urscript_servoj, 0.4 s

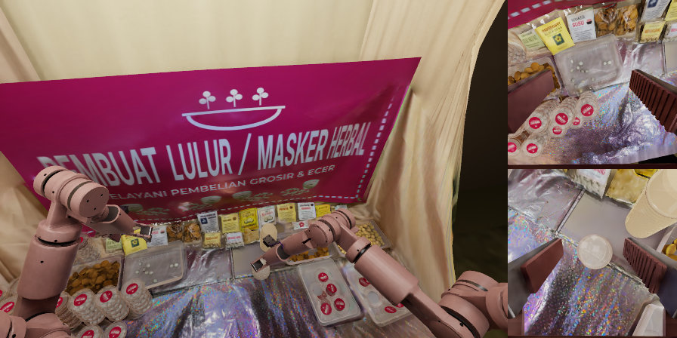R joints -64 99 71 -70 15 63 -6, 488 -24 98, 33 37 -87, 66 -75 -6, 68. L joints -106 -107 107 -125 15 124 -24, 463 344 238, 31 -1 -95, 0 -100 1, 81. Torso joints 216. Base. Camera 57 1 833, 77 0 -63, 1 -100 0
servoj([-1.1139, 1.7349, 1.2361, -1.2145, 0.2555, 1.1025, -0.1130]) # right
rq_move(41) # right
servoj([-1.8578, -1.8664, 1.8731, -2.1733, 0.2686, 2.1680, -0.4149]) # left
rq_move(0) # left
set_torso([0.216])
set_base([0.000, 0.000, 0.0000])

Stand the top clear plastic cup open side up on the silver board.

servoj([-1.0931, 1.7501, 1.2314, -1.1682, 0.2305, 1.0964, -0.1103]) # right
rq_move(39) # right
set_base([0.000, 0.000, 0.0006])
